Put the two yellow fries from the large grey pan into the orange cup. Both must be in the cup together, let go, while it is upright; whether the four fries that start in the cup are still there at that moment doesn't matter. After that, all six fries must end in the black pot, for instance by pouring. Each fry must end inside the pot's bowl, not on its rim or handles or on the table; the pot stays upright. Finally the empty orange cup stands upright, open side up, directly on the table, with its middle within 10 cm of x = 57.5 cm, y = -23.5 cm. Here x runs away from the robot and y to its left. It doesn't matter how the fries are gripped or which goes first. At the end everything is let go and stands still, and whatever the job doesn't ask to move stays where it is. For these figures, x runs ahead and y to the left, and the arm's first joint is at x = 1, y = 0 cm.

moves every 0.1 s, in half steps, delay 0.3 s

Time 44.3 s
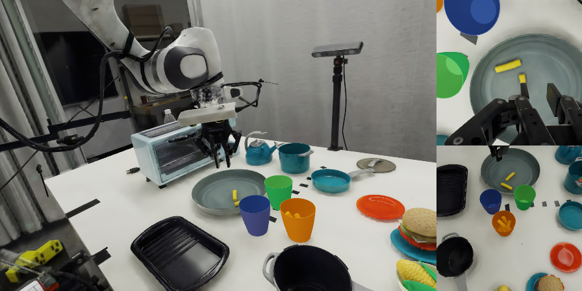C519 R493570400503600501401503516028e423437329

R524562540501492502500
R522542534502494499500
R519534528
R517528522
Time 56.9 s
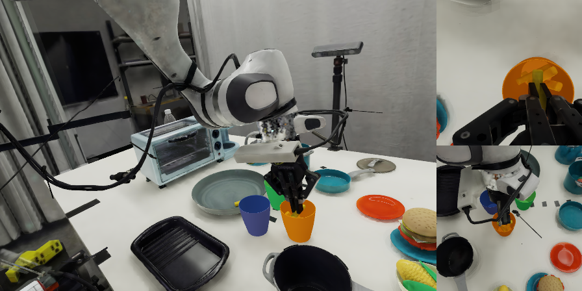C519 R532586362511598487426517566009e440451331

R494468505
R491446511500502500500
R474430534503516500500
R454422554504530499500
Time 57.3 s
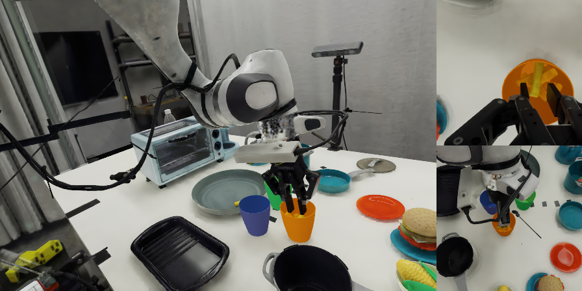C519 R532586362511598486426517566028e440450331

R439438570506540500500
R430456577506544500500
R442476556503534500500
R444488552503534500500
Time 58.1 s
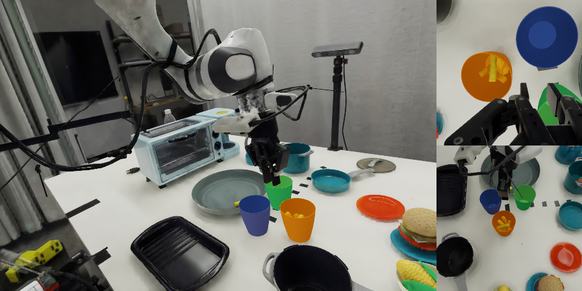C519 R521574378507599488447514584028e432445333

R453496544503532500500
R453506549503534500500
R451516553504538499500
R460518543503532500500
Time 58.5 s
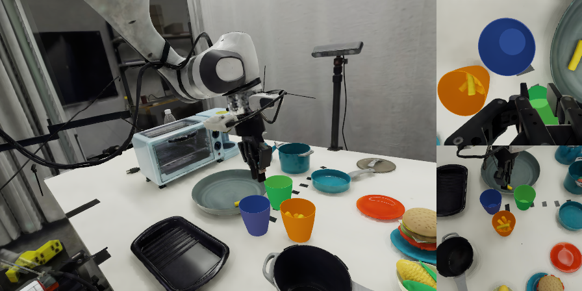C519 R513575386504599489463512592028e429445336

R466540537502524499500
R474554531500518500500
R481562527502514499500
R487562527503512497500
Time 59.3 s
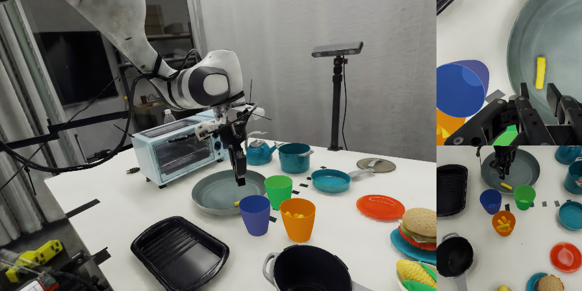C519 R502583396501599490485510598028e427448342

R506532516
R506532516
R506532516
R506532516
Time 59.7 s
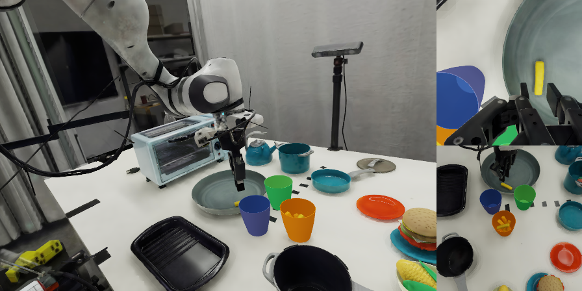C519 R501587397501599489487511599028e428450343

R506528516
R506522516
R508516515
R508512515
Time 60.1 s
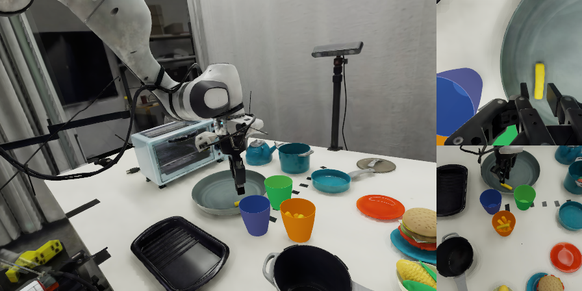C519 R501590397501599489487511599028e429452345

R508510515
R505510512
R504508507
R501504504
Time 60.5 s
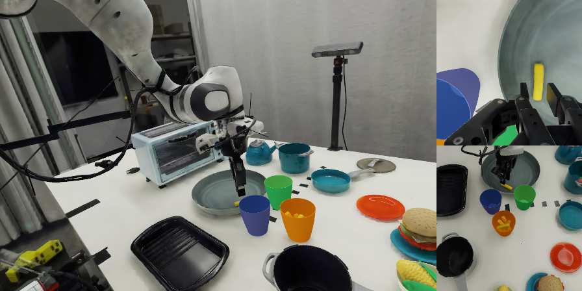C519 R501591398501599490487510599028e429453345

hold
hold
hold
hold
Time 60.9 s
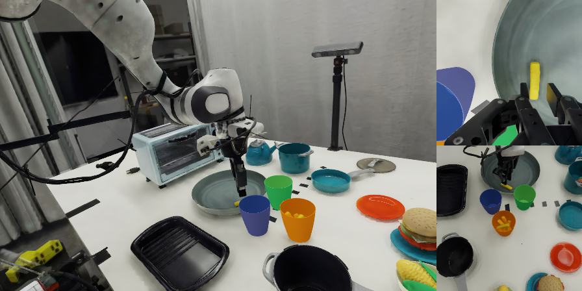C519 R502592399502600490487510599028e430454346

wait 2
R497508497
R497516497500498500500
R497524497
R499528498
R499530498
R499528498501496502500
R500526500
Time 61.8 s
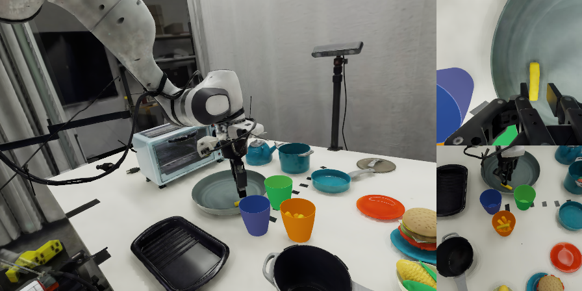C519 R502594399502600490487510599028e430455346

R501522502
R504518502
R504512502
R504508502
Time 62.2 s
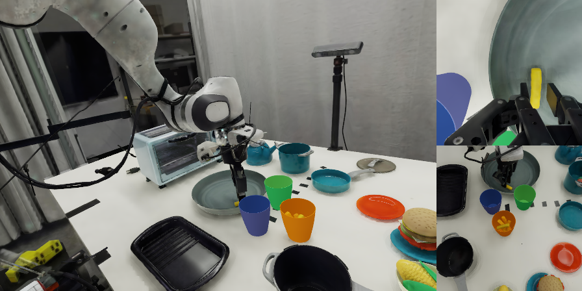C519 R501597399502599490487510599028e431456348

R504506502
R504504502
R506504500
R504504499
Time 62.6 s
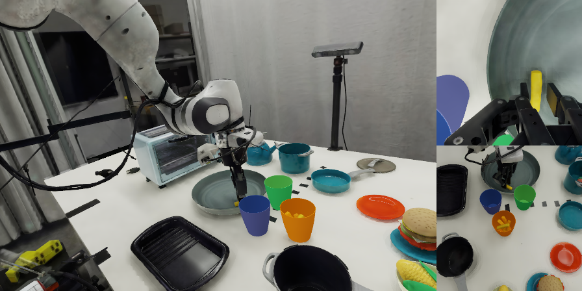C519 R501599399502599490487510599028e431457348

R504504499
hold
hold
hold
hold
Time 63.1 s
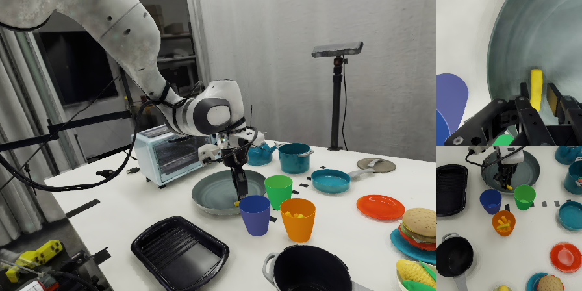C519 R502599399502600491486509599028e432458348

hold
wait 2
R499500498500500500472
R499500498500500500472
R499500498500500500475
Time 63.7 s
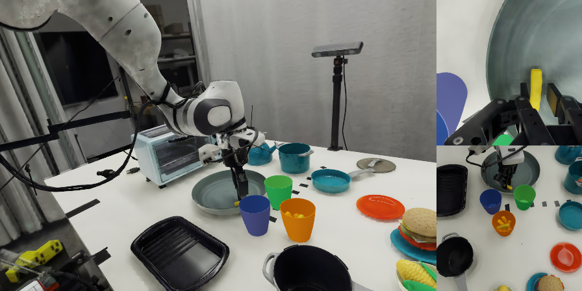C519 R502600399502600491485509598028e432458348

R499500498499500498484
R499500498499500498491
R499500498499500498491
R499474498499500498491
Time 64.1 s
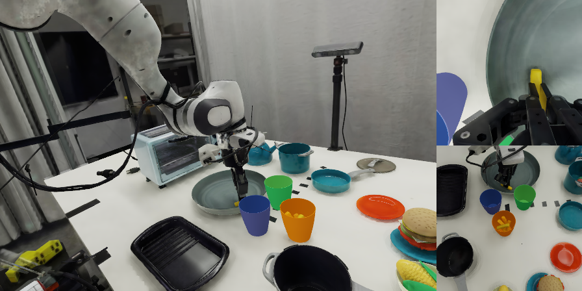C519 R502600399502600491485509598009e432458348

R499448498
R500406497498510489491
R502370493497520479491
R505356472496530469491
R503356452495536464491
R513388427497538463491
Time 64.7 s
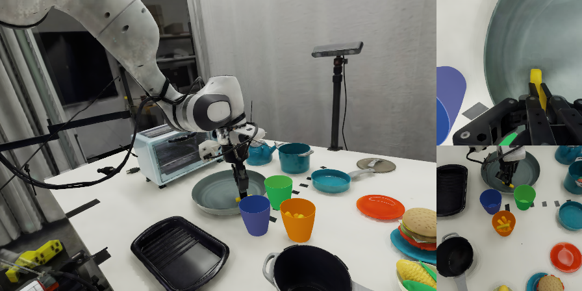C519 R504595401505600492487508599009e430455347

R524418412498538464491
R523450416499530472491
R528472414499530472491
R534484414501530470491
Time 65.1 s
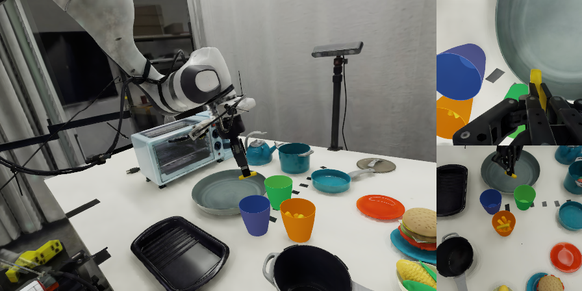C519 R508576398521597489503510599009e421446344

R531488426500528473491
R535490424502528472491
R541492425501530470491
R540496430499526472491
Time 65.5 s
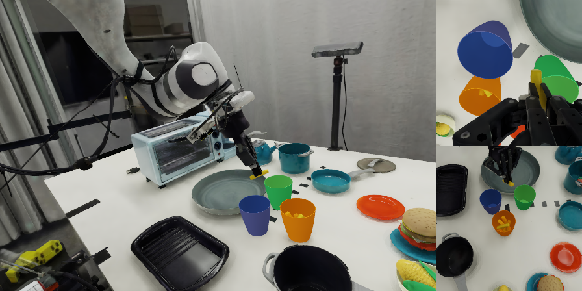C519 R515572386533593485519509598009e417443343

R543502431499524472491
R541506435499522474491
R540508439499520477491
R535506446499518480491
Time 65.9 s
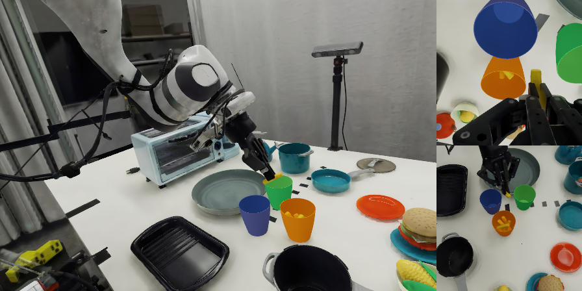C519 R522571376543588480532505594009e415443344

R524504463500514484491
R518508471499508490491
R511510477499504493491
R511512477499504496491
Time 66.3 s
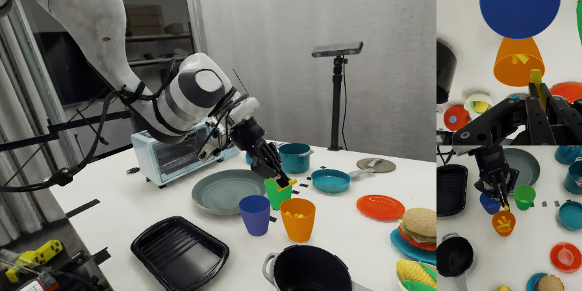C519 R528572368549584476541502591009e414446348

R511512477
R511512477
R513512478
R513512481
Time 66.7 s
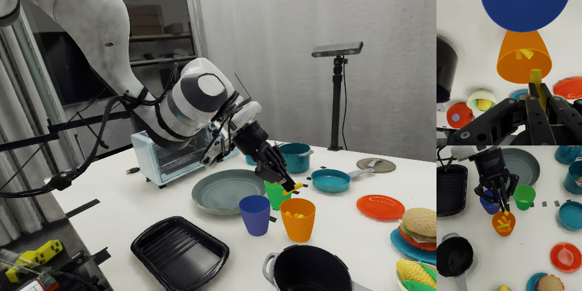C519 R530573365551582475543501590009e414448350

R511512482
R506510489
R505508493
R500506497
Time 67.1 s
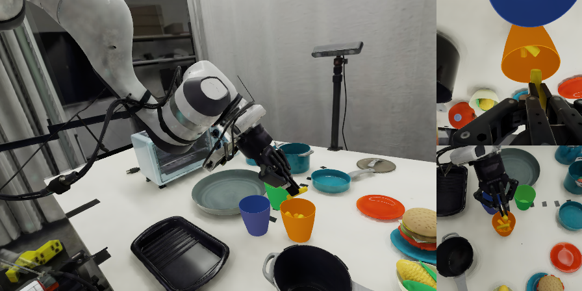C519 R532575363551582474543501590009e415449351

R502504499
R502504499
R502504499
hold
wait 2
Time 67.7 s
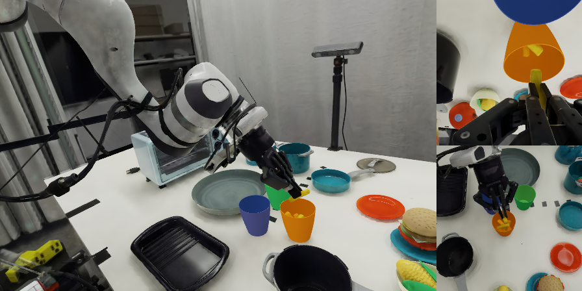C519 R532575362552582474544501590009e416450351

hold
hold
hold
hold
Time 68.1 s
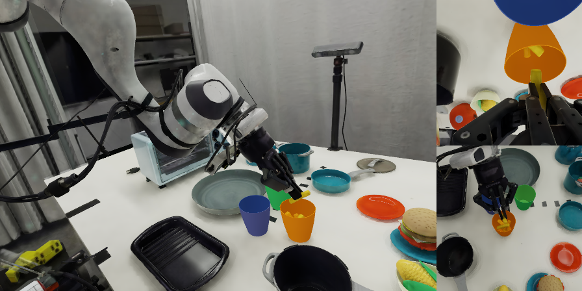C519 R533576361552582474544501590009e417450351

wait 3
R499510498
R499522498
R499532498
R500536500
R503534500
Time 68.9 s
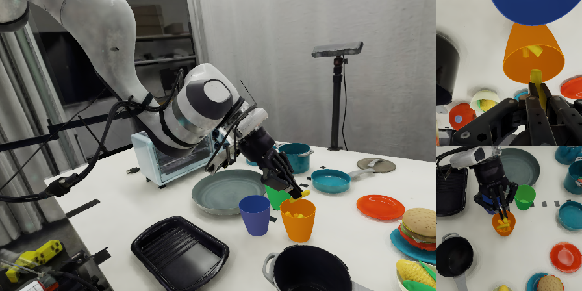C519 R533576362552582474544500590009e417450351

R504530502
R504526502
R505520503
R504518502
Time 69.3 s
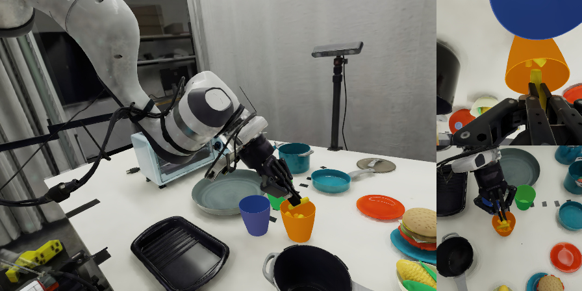C519 R532580361551582474544501590009e418452352

R504520502
R504516502
R504512502
R504506502
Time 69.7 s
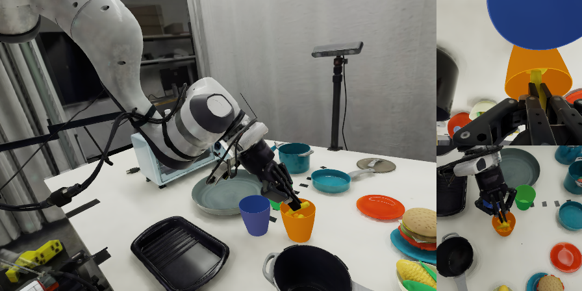C519 R532583361551582474544501590009e419455354

R504502502
R504502502
hold
hold
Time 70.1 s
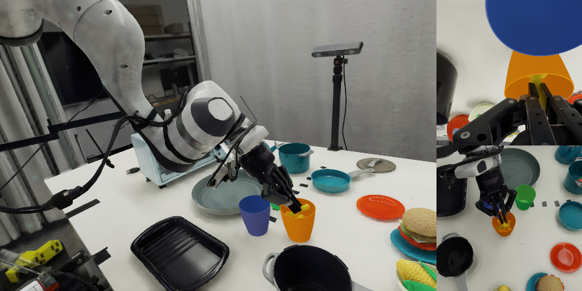C519 R532585362551582474544501590009e419456354

hold
hold
hold
hold
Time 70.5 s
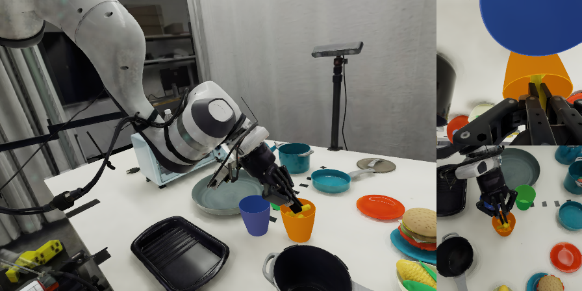C519 R532585362552582474545500590009e419456355

R500496500500498500533
R499496498500498500533
R499494498500498500532
R497492497497500500523
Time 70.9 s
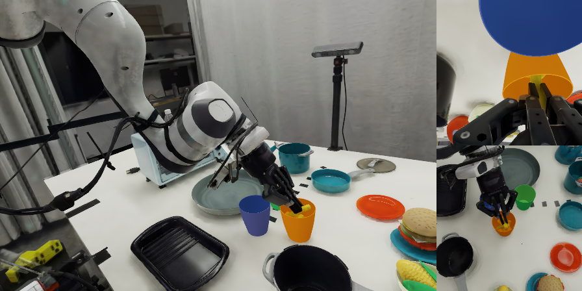C519 R532585362552582474545500589009e419457355

R492480499500500500515
R486468502500500500506
R473462508
R461460513
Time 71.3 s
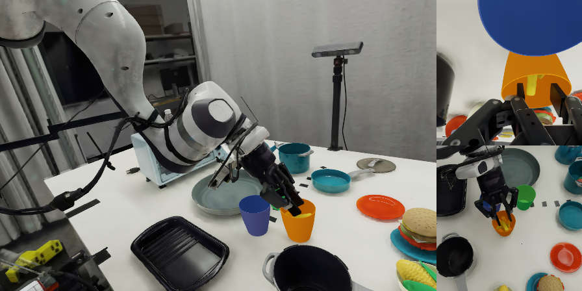C519 R533585362552582475544500590039e419456355

R451466511
R446472505
R452478497498504504500
R457484493498506504500
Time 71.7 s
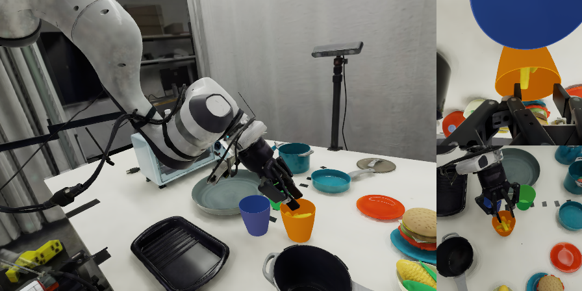C519 R532582365554581476542499591042e417455355

R460488490498506504500
R461492492500508503500
R459492493500508503500
R458494494500508503500
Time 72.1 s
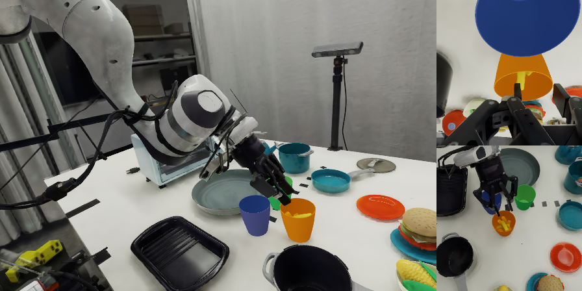C519 R528580367554581476541500591042e413454355

R462492493500508503500
R468490491500508503500
R474490488501508502500
R477488486501508502500
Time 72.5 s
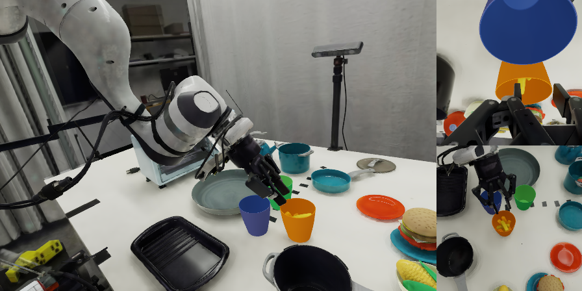C519 R526581368554581476541500591042e412453356

R480488486501508502500
R478490487501508502500
R481490490501506502500
R485492495
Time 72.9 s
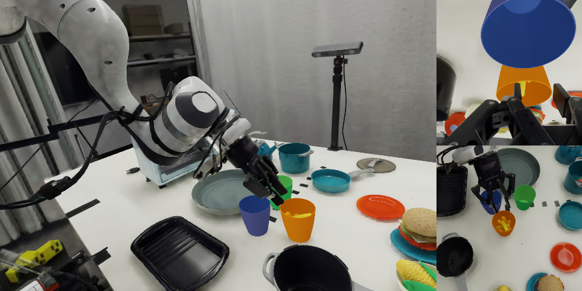C519 R525581368554581475541500591042e411453356

R492496497
R497498497
hold
R504500499
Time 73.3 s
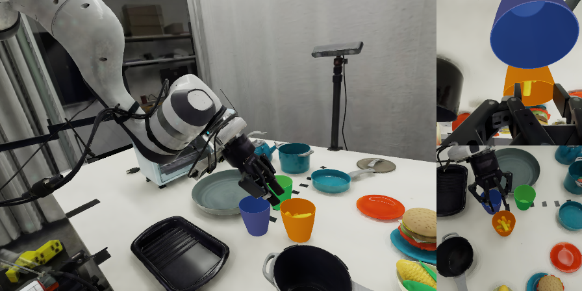C519 R522580367552581475544500590042e410451355

R504500502
R504502502
R504502502
R504500502
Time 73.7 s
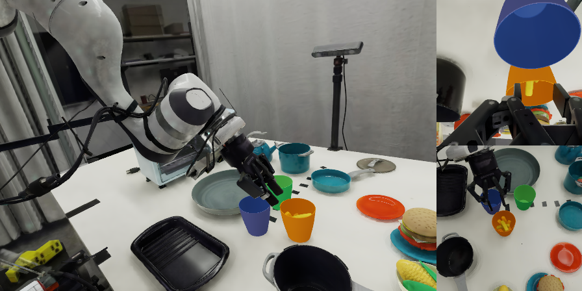C519 R522579366552582474544500590042e409451354

R504500502
R504500502
R504500502
R504510502500500500540
R503520503500500500540
R508538501500500500540
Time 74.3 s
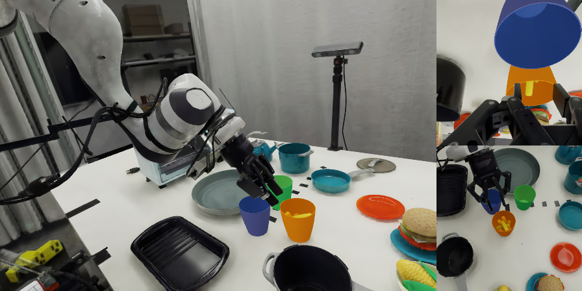C519 R522579366552581474544500590042e409451354

R513554497500500500535
R527558492500500500527
R540552491502498499518
R543542494502498499509
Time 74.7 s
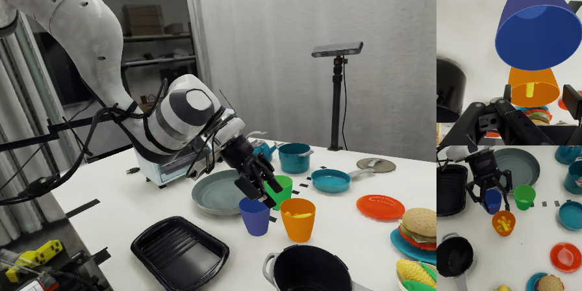C519 R521580366552582474544501590066e410451355

R543532497
R538526498
R534522502
R531520502
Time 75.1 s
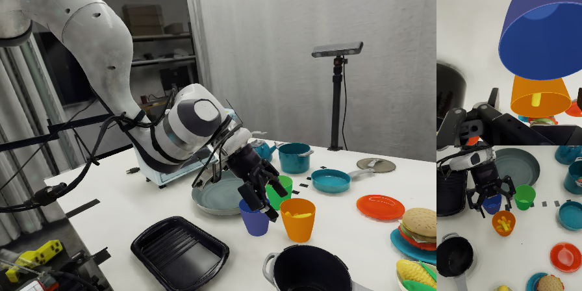C519 R525586363551582473545501589089e414455356

R528520502
R524518503
R524518503
R524518503
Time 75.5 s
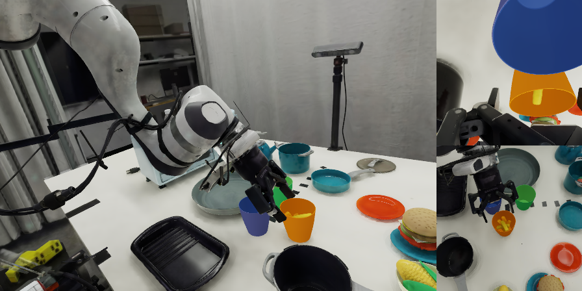C519 R528587362551581473546501589089e416457356

R521518503
R518518505
R514518507
R511518509
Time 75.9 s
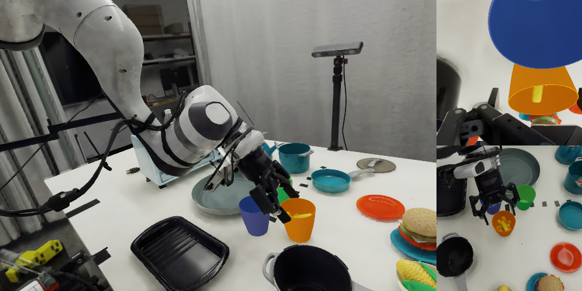C519 R530587361551581473546501589089e418457356

R509518508
R509518508
R510516505
R508510503
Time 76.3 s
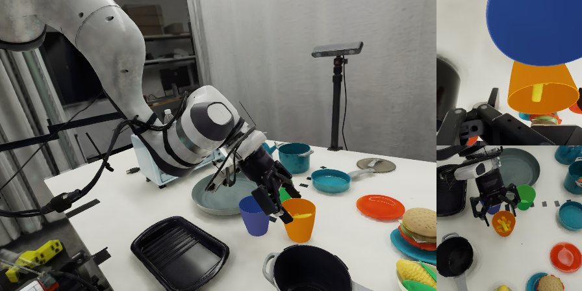C519 R531587361552581473546501589089e419458356

R504506502
hold
hold
R497496503
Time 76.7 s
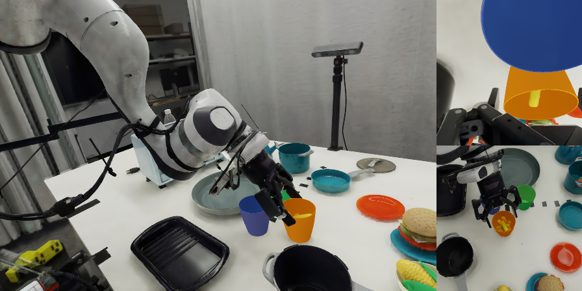C519 R532589361552582474544501590089e420459356

R497496500
R497496500
R496498498
R496498498
R496498498
R496498498
R496498498
R496498498500502500460
R496496498500502500460
R496496498500502500460
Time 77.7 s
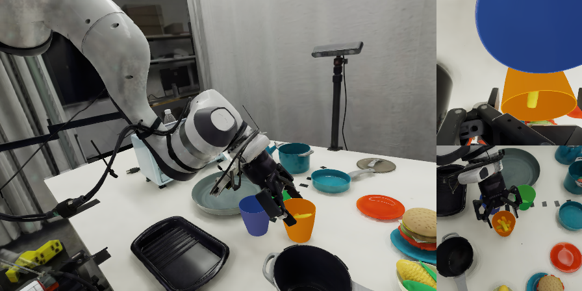C519 R533590362552582475543500590089e420460357

R496496498500500500460
R496496498500500500460
R496496498500500500460
R496470498
